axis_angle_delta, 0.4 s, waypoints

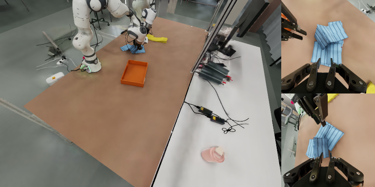R 277 -69 97, -38 38 -84, 89 -8 -44, 29. L 264 86 102, -22 -26 -94, -77 64 1, 40. Camera 873 -1142 877, -24 53 -81, 88 48 5

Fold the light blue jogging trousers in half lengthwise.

right position: -1.4 -0.1 -4.0; rotation: 0.01 -0.47 0.88 2.9; gripper: 3.0
left position: -0.4 0.2 -4.3; rotation: -0.17 0.98 -0.05 0.1; gripper: 4.0
